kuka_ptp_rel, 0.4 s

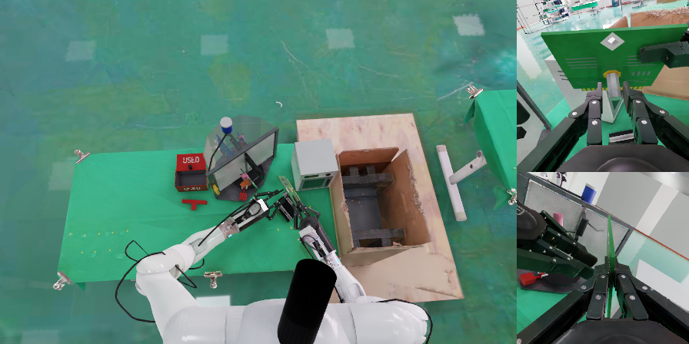R joints 26 -57 -73 67 -122 62 40, 436 -79 248, 89 45 2, 40 -81 44, 4. L joints -61 58 99 -52 141 -48 -93, 470 -42 210, 55 -82 -19, -84 -51 -19, 26. Camera 53 59 1468, 38 0 -93, -2 -100 -1

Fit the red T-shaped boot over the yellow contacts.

R: PTP_REL {A1 0.23, A2 0.54, A3 -0.71, A4 1.24, A5 0.36, A6 -0.77, A7 3.17}
R: GRIP(0.0)
L: PTP_REL {A1 1.52, A2 -5.74, A3 0.09, A4 -4.13, A5 -0.36, A6 0.07, A7 0.29}
L: GRIP(26.8)
